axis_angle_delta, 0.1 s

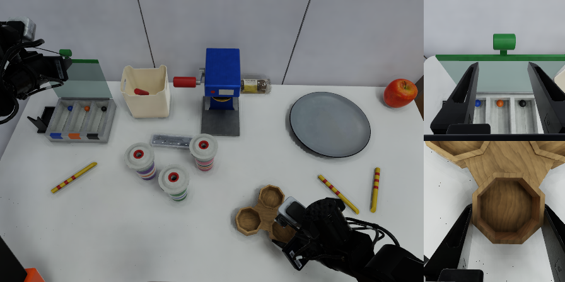R 188 -160 27, 38 38 -85, 71 -70 0, 59. L 537 388 194, 86 1 -51, 2 -100 0, 49. Camera 56 0 656, 50 2 -86, 3 -100 0

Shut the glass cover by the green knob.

right position: 0.4 0.3 1.6; rotation: 0.67 -0.74 0.00 2.2; gripper: 1.8
left position: 0.0 0.1 0.2; rotation: 0.59 -0.74 -0.33 0.2; gripper: 5.0
